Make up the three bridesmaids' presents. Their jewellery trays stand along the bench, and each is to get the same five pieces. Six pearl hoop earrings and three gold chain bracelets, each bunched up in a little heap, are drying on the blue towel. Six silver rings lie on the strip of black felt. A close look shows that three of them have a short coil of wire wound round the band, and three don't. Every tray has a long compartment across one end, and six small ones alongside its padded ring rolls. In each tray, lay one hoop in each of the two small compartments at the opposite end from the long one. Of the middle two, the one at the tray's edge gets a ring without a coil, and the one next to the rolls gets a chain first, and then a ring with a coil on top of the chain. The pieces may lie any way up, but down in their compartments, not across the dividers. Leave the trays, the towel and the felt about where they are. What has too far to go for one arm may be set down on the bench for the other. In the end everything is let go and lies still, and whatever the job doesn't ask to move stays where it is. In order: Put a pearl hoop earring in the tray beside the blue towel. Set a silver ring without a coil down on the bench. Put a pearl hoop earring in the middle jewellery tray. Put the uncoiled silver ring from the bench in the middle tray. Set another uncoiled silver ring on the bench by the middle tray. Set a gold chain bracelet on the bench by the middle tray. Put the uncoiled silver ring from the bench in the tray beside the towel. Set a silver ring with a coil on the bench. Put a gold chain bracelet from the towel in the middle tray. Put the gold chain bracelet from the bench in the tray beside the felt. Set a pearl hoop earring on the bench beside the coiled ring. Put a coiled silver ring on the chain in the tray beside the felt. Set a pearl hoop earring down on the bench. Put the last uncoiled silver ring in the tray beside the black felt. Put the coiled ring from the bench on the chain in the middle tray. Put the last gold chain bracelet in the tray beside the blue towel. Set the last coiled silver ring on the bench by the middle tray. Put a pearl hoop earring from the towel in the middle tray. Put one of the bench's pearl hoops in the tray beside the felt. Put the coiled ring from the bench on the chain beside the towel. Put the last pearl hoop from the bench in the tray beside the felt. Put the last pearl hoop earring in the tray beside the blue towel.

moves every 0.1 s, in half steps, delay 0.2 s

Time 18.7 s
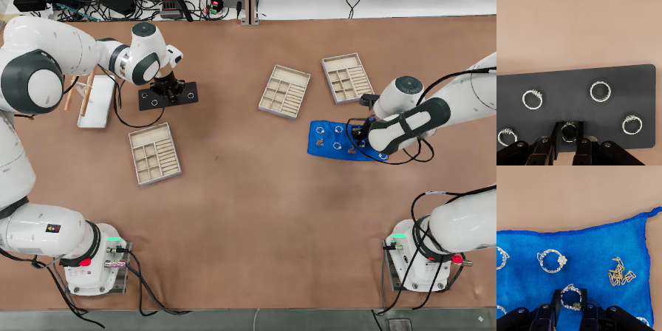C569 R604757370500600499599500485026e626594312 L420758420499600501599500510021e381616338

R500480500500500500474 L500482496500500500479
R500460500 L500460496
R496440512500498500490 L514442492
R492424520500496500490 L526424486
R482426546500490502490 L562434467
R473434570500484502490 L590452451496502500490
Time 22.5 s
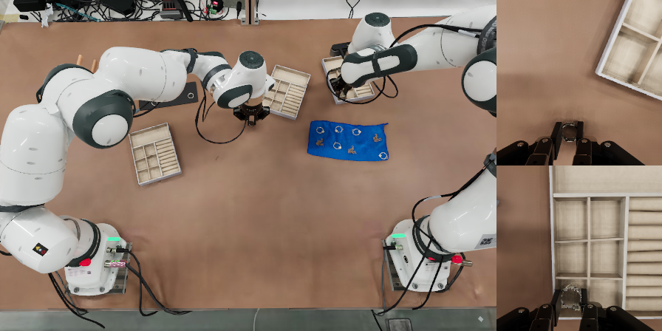C569 R589752422500600499598500520026e623611336 L500758391500600501600499504021e415630333

R502492492 L496498498
R502494492
R504498490
R504500490
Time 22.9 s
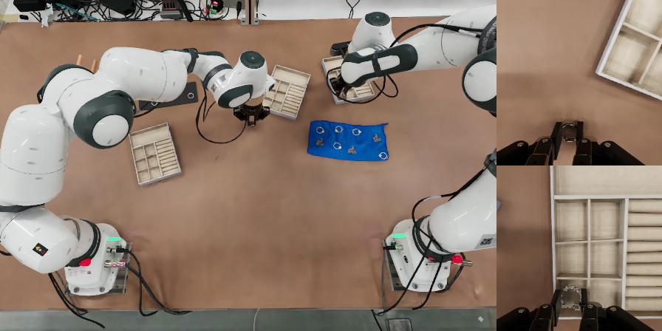C569 R589751423500600500598500520026e623610336 L500758391500600500600500504021e415630333

R502500492
R502500496
hold
hold
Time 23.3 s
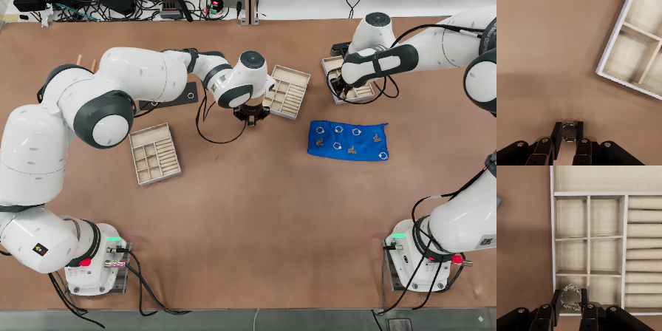C569 R589751422500600500598500520026e623610336 L500758391500600500600500504021e415630333

hold
R500500500500500500540 L498498498500500500540
R500500500500500500540 L498498498500500500540
R500500500500500500540 L498498498500500500540
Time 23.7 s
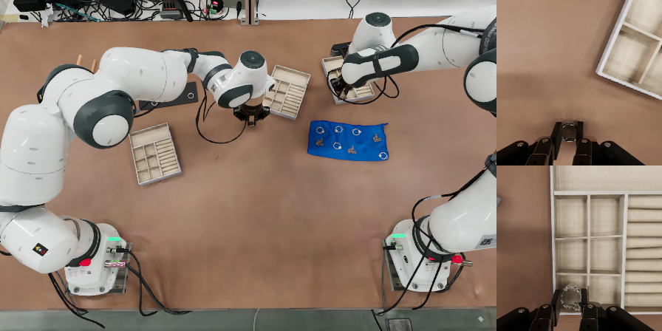C569 R589751422500600500598500520026e623610335 L500758391500600500600500504021e415630333

R500500500500500500534 L498498498500500500535
R500480500500500500522 L498478498500500500522
R500460500500500500510 L498458498500500500509
R500448494500506500500 L486442506
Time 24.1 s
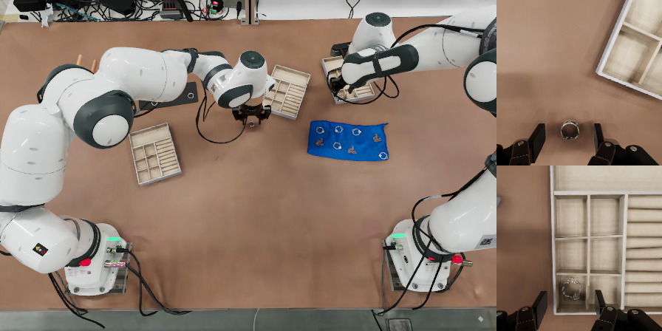C569 R589751422500600500598500520068e623609335 L500757391500600500600500504068e414629333

R498444486500512500500 L474434512
R492460468500528502500 L442448525
R488478452498540502500 L414468537
R483494434498554504500 L381488551
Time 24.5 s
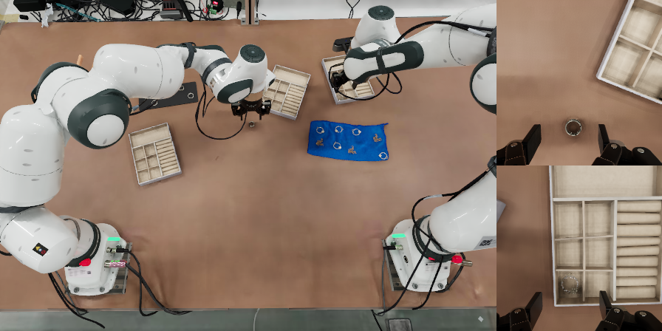C569 R590743422502600501599498516068e623606331 L498750394499600502600501505067e412626332

R481500426498562504500 L363498559496504498500
R483500426500568504500 L357500565496504496500
R483498428502570504500 L359498567498502494500
R485496428504572504500 L361494567498502494500
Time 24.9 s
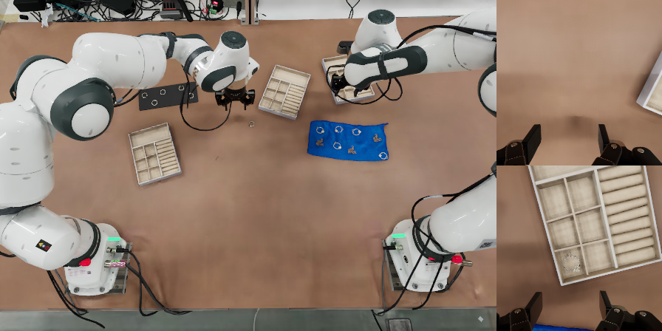C569 R589743412503600498599497488068e622602326 L479749405497600501600503505067e404622334

R485494428504572506500 L363492565498502494500
R485494428504572506500 L367492565498502492500
R485494430504572506500 L371492565498502492500
R485502434504568504500 L377494563498502492500
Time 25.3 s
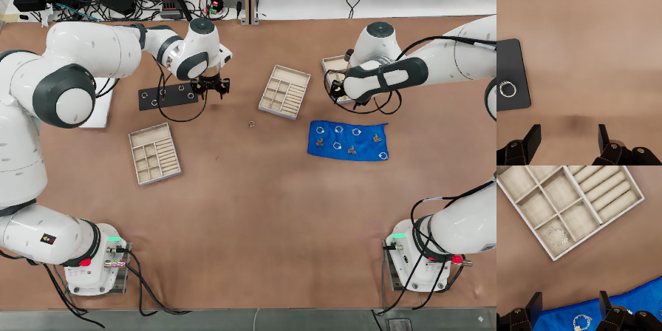C569 R587743400503600498589497454068e621599320 L456749417496600501600504505067e395620337

R485512438504566504500 L383494561498502492500
R485524448504558504500 L401500551498502492500
R486534456504552506500 L418504547500502492500
R488540470504540506500 L448516535500502492500
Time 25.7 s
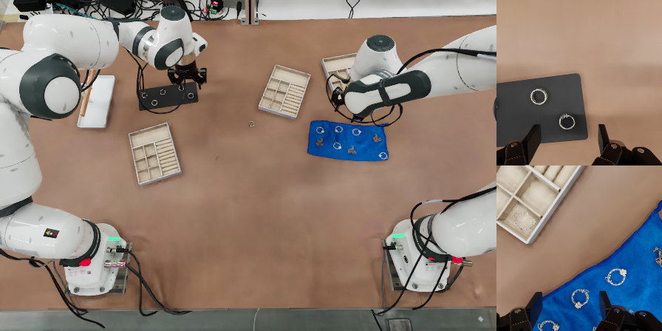C569 R586745390503600498569497428068e620596315 L435749427496600500600504505067e387620339

R490544482504530506500 L470530528500504492500
R490544496502520504500 L494540518500504490500
R490546506502512504500 L510548512500502490500
R488544512502508504500 L514546510500502490500
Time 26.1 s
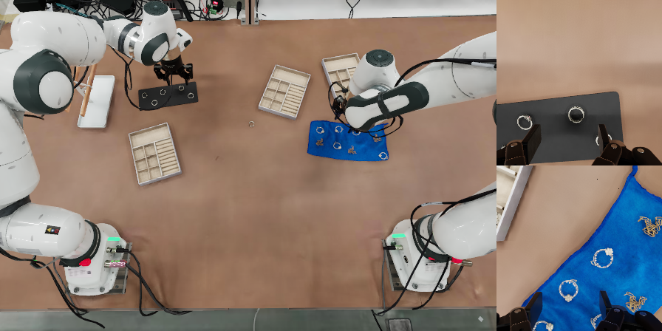C569 R586750384502600499557498418068e619596315 L426751431496600501600504504067e384621341

R488542514502506504500 L514542510500502492500
R488536516502504504500 L512532512500502492500
R488530516 L510524514500502492500
R488524518 L510516516500502494500
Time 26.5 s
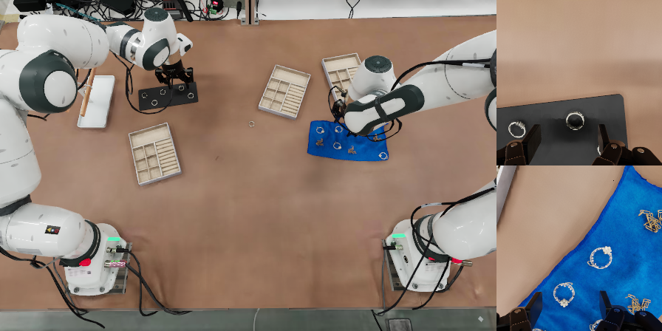C569 R586754383501600499556498417068e618598317 L426756430497600500600503504067e384623342

R488518518 L510512516502502494500
R488514518 L512510518502502494500
R488514518 L512510518502502494500
R488512518 L512510516502502494500
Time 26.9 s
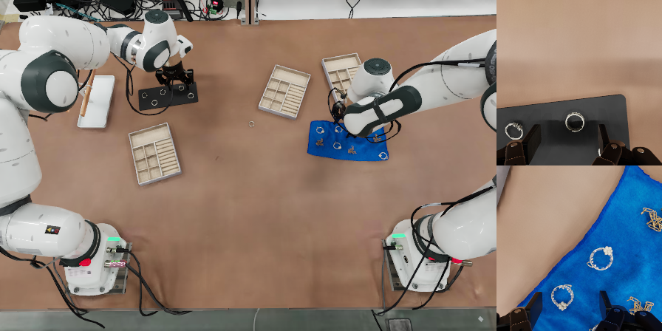C569 R586755383501600499556498417068e618599319 L426757430497600500600503504067e384623343

R488512518 L512510516502502494500
R488512516 L510510514500502494500
R490510512 L508508510
R494508508 L506504508
R498504504 L506500504
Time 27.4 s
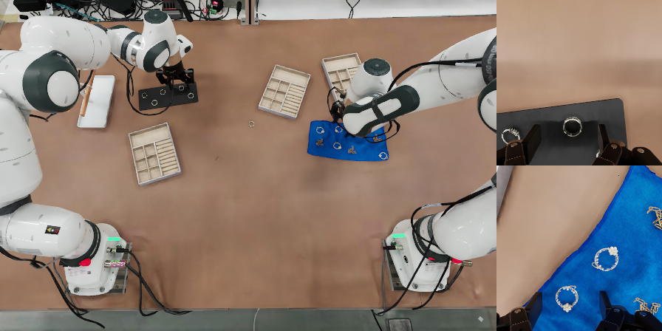C569 R585756385500600500555500416068e617599320 L427758432499600500600501503067e384624343

L504498500
L502496498
R502496498 L498496496
R502496498 L496498496
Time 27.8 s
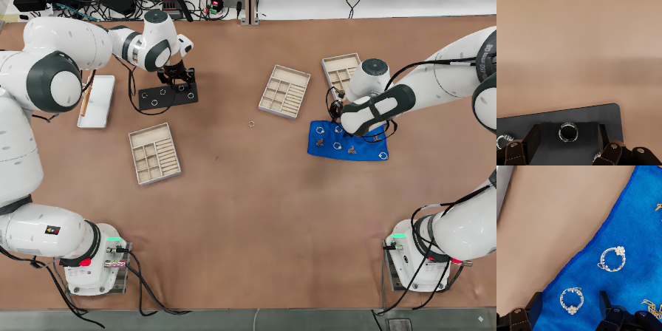C569 R584758386500600500554500416068e616600321 L428758433500600501600500503067e384625344

R502496498 L496498496
R502496498 L496498496
R502496498 L498498496
R502496498 L498498496
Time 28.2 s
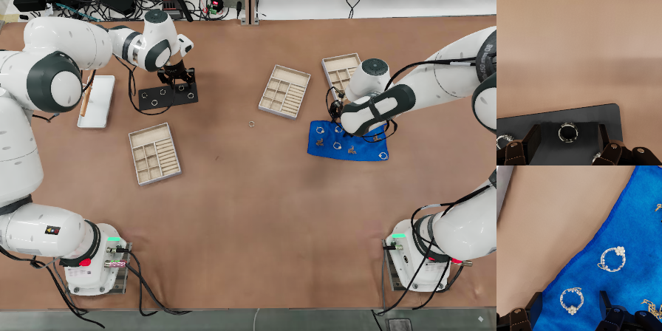C569 R584758386500600500554500416068e616600321 L428758433500600501600500503068e384625344

R502496498 L498498496
R502496498 L498498496
R502496498 L498498496
R502496498 L498498496
R502496498 L498498496
R502496498 L498498496
R502496498 L498498496
R502496498 L498498496
R502498496 L498498496
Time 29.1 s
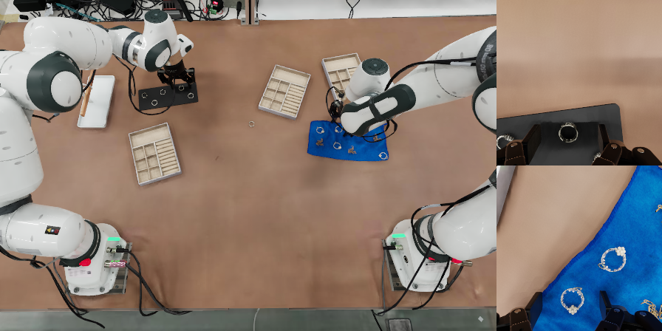C569 R584757386500600500555500416068e616600321 L428758433500600501600500503068e384625344

R502500496498502500460 L498498496
R502500496498502500460 L498498496
R502500498498500500460 L498496498
R502500498500500498460 L498496498
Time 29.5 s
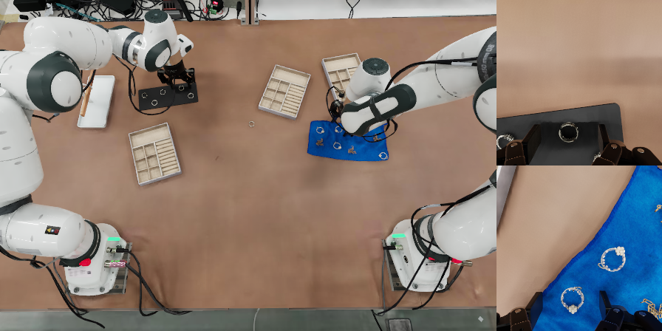C569 R584757386500600500554500416053e616600321 L428758433500600500600500503068e384625344

R502500498500500498463
R502502498500500498472
R500502498500500498474
R500502498500500498474
